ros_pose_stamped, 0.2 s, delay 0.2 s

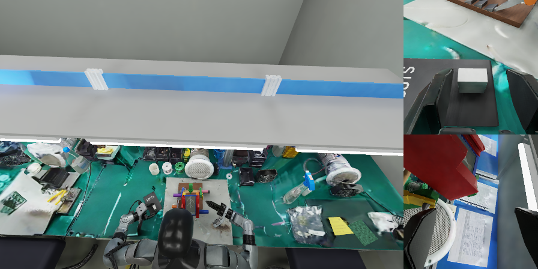R 240 -102 188, 42 91 -1, -27 13 95, 71. L 228 220 27, 55 -73 -41, -79 -61 2, 51. Camera -48 -66 1090, 64 3 -76, 7 -100 2
right_pose: {position: {x: 0.2399, y: -0.1018, z: 0.1883}, orientation: {x: 0.045, y: 0.709, z: 0.657, w: 0.251}}
right_gripper: {position: 0.0711}
left_pose: {position: {x: 0.2279, y: 0.2204, z: 0.0272}, orientation: {x: 0.755, y: -0.367, z: 0.484, w: 0.246}}
left_gripper: {position: 0.0509}

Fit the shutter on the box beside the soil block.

right_pose: {position: {x: 0.2400, y: -0.1016, z: 0.1885}, orientation: {x: 0.045, y: 0.709, z: 0.658, w: 0.251}}
right_gripper: {position: 0.0720}
left_pose: {position: {x: 0.2320, y: 0.2270, z: 0.0302}, orientation: {x: 0.758, y: -0.363, z: 0.487, w: 0.237}}
left_gripper: {position: 0.0519}
